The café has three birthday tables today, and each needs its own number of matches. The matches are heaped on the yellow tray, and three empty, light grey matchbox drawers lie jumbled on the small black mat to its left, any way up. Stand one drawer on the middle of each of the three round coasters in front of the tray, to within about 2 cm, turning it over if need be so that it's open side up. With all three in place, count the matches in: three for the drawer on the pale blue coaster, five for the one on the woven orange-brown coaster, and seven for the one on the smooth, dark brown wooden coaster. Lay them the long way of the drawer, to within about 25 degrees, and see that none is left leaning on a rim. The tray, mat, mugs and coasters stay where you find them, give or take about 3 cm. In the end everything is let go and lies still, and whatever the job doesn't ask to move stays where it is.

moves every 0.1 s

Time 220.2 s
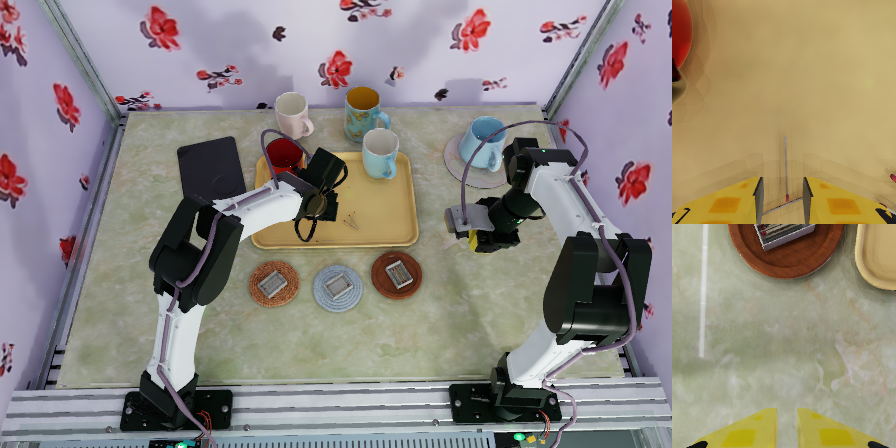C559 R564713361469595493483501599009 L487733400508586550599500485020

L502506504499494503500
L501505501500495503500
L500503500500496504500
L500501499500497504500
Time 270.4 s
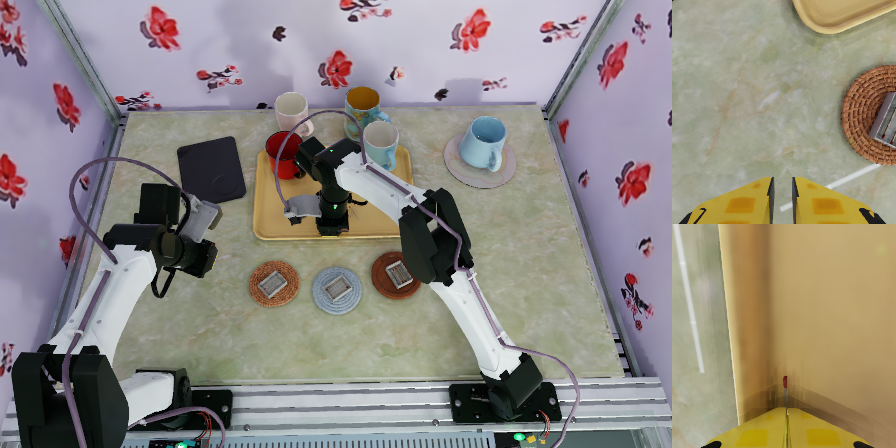C559 R491739383491599491493509599000 L433714358517591539593498463009

R497491480498501498500
R496484482499501499500
R494474485500501501500
R493464488502500503500
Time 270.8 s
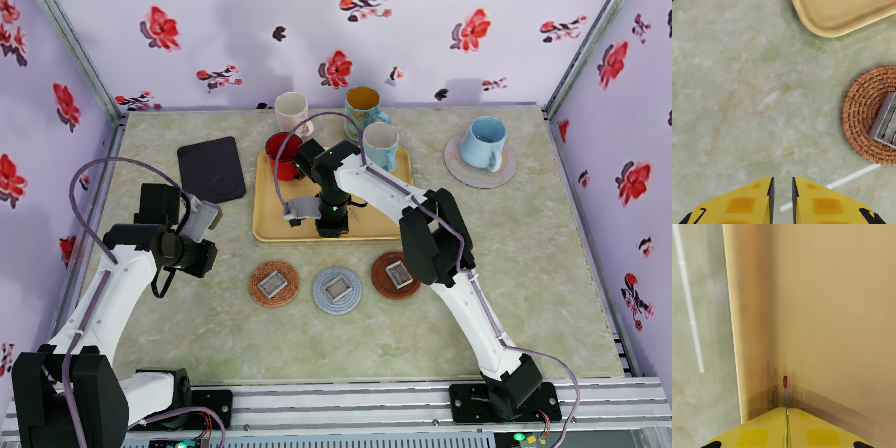C559 R491739382491599491493508599000 L433714358517591539593498463009

R494465489502500503500
R494467490502501502500
R495471493502501502500
R496473496502502502500
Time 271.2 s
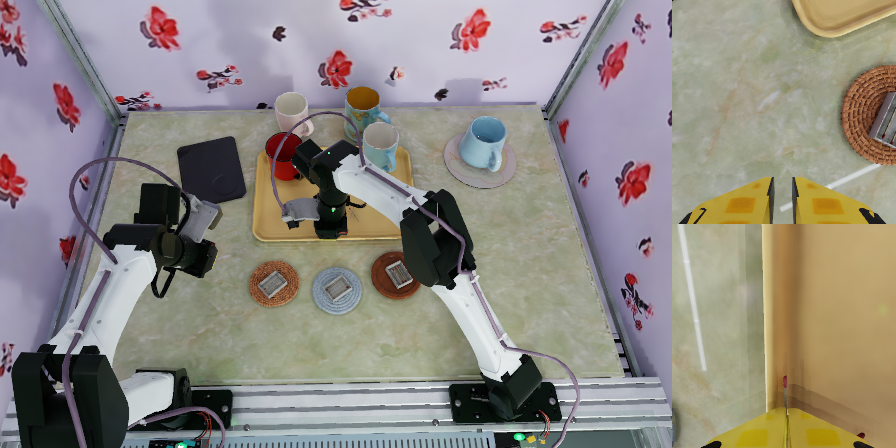C559 R491736379491599490492509599000 L433714358517591539593498463009

R496474497503502503500
R496474497503502503500
R496476498503501503500
R497483499502501502500
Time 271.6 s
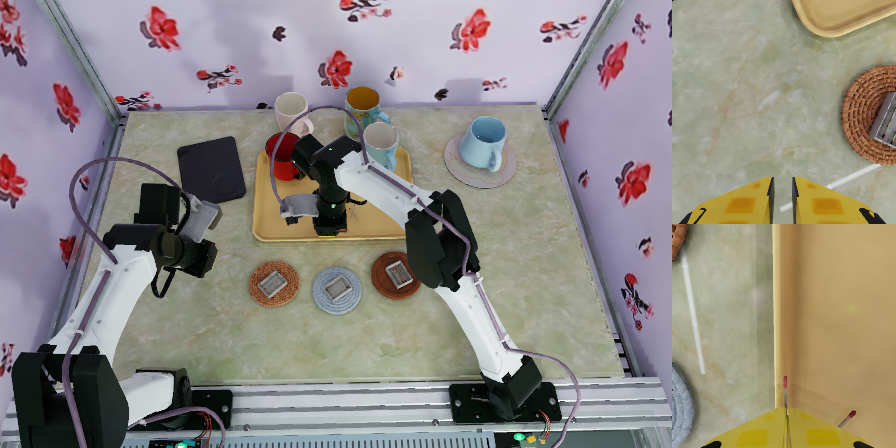C559 R490730379489599493493507600000 L433714358517591539593498463009

R498494499
hold
R499503502
R499502502
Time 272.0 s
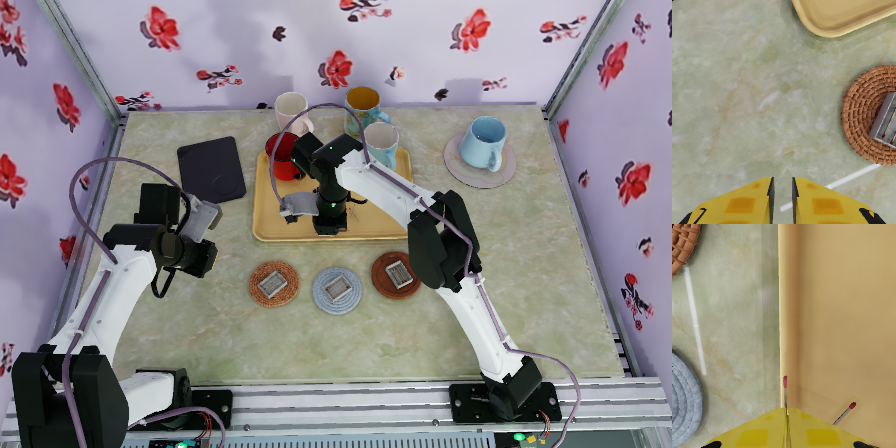C559 R490729378489599493494507600000 L433714358517591539593498463009

R499502502
R499502502
R499502502
R499502502
R499502502
R499502502
R499503501
R500504500
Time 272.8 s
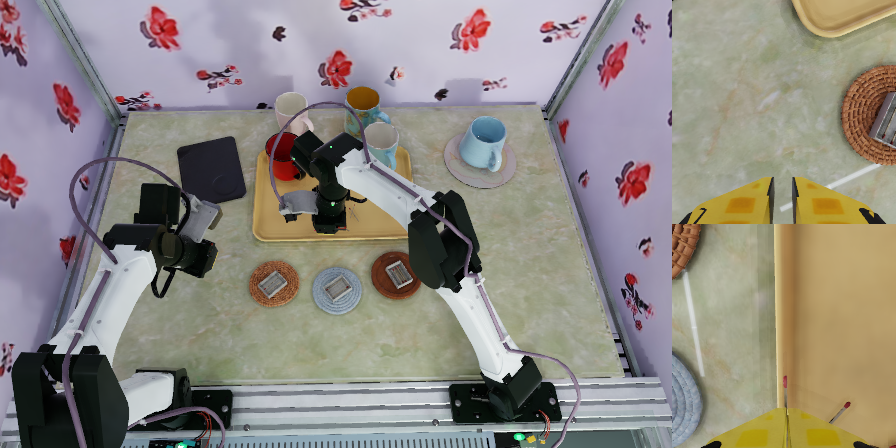C559 R489728379488599493494506600000 L433714358517591539593498463009

R501505500
R501505500
R502505492500495501500
R503504484501491502500
R505502474502485504500
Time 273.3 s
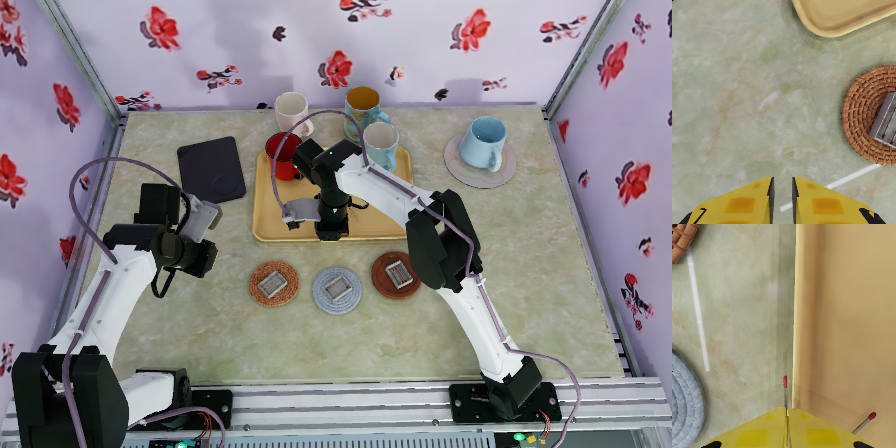C559 R492734375491599489491510599000 L433714358517591539593498463009

R502488470505480509500
R497476472509476513500
R495475473510475515500
R495481473509475515500
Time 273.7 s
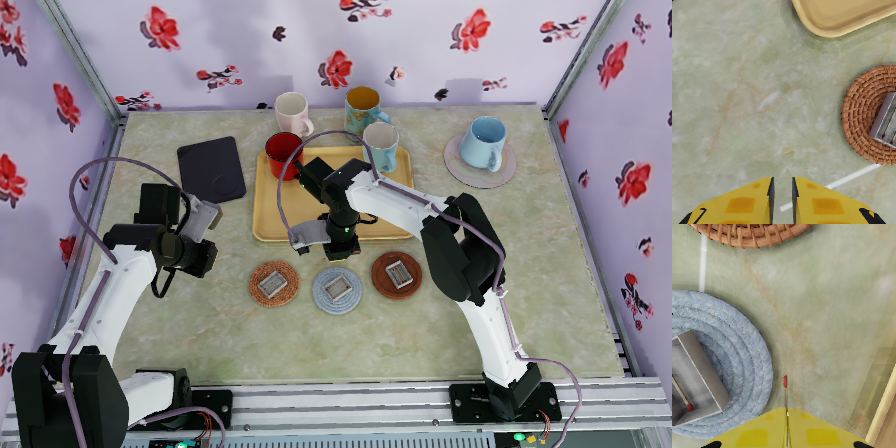C559 R495732363487598488471508595000 L433714358517591539593498463009

R497487471508474513500
R498489472507475512500
R497488475507478512500
R497487480507481511500
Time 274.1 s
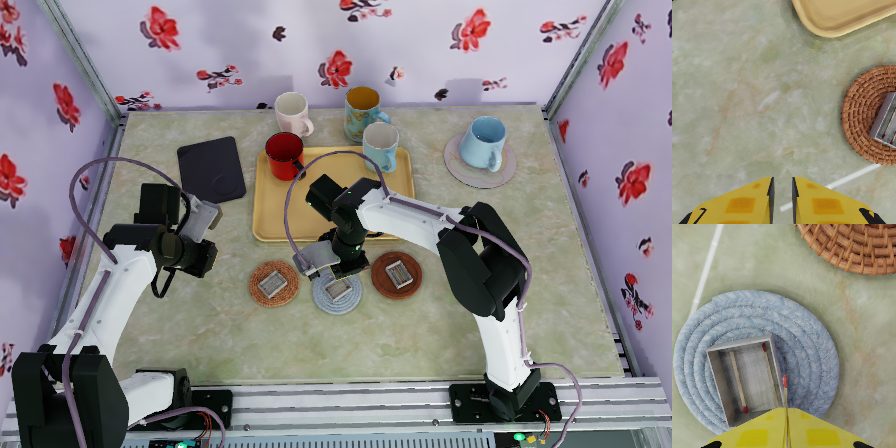C559 R497731353482598487451503587000 L433714358517591539593498463009

R496488489506486509500
R497493493504490507500
R498498494503492505500
R500501492502493503500
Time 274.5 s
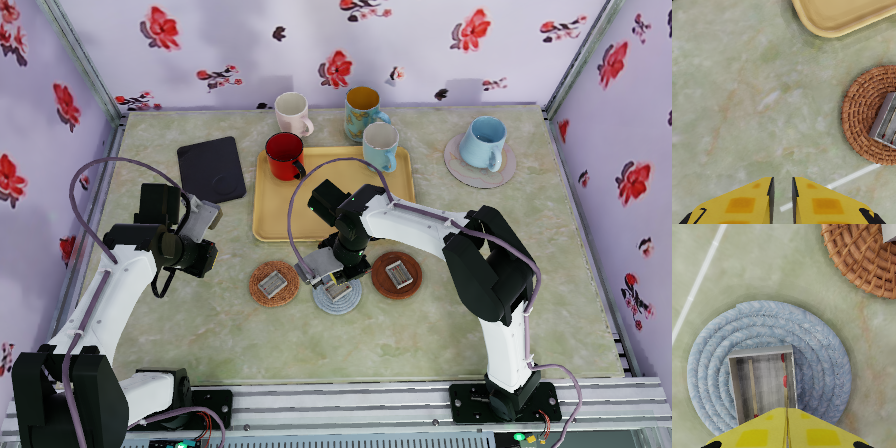C559 R496731351480597487444499583000 L433714358517591539593498463009

R501500492501494503500
R500500492501494503500
R501501492501494503500
R501502491501494502500
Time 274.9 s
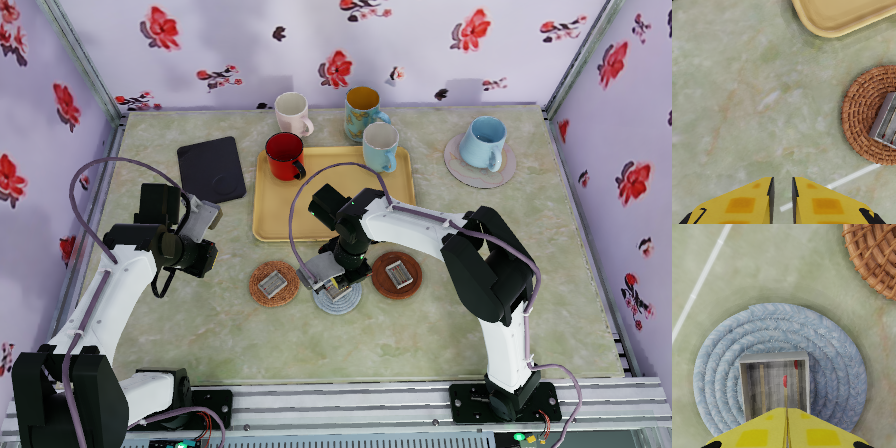C559 R497733349481597485441500581000 L433714358517591539593498463009

R501501492501495502500
R500499494501496502500
R500498496501497502500
R500497497501497502500
R500497497501498502500
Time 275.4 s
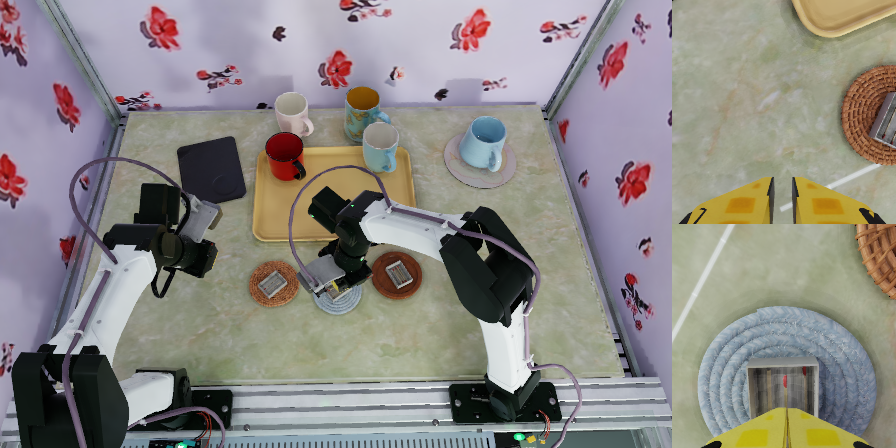C559 R497734349481597485439501580000 L433714358517591539593498463009

R500497497501498502500
R500497497501498502500
R500495498502498502500
R499494500502499502500
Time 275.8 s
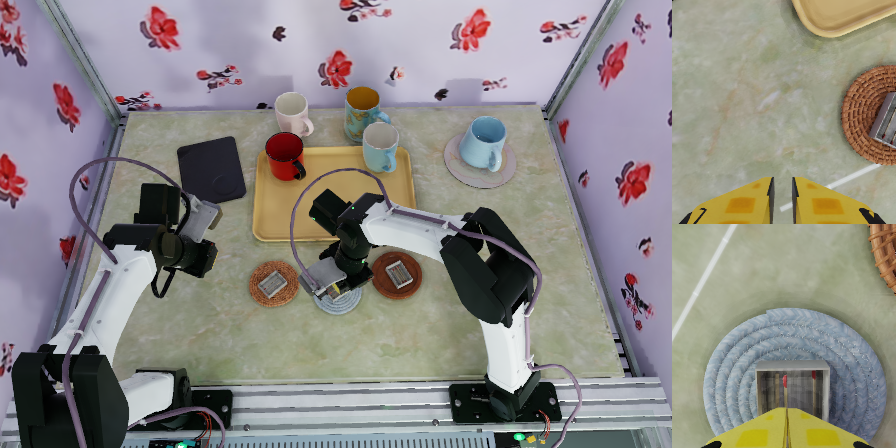C559 R498734348481597485438500578000 L433714358517591539593498463009

R498495501
R499498501
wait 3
R501501503499502500500
R502502506499503500500
R503506505498503499500
R503509504498503498500
R505511504498503497500 L509502504500506502500
R507513504497503497500 L518504508500512504500
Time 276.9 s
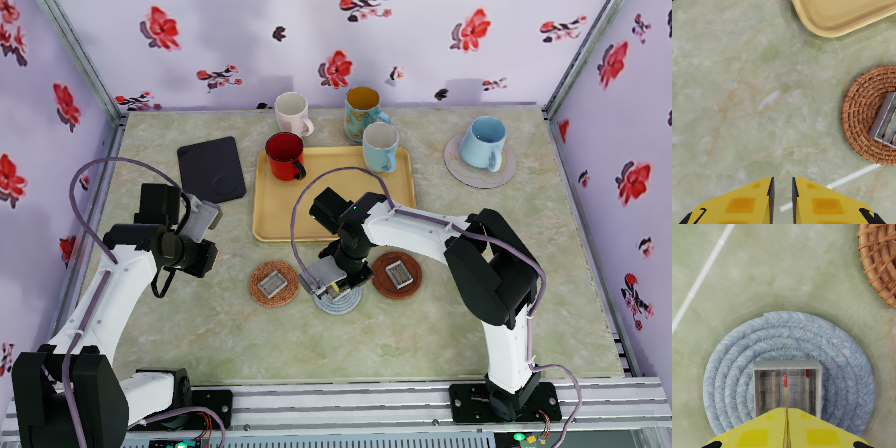C559 R497733348479597485438498578000 L433715358518591538592498462009

R507513504497502497500 L527506513500519506500
R506513504497502497500 L531505519502523507500
R506513503497502497500 L532502524504525508500
R505513503497502497500 L532502526505526508500
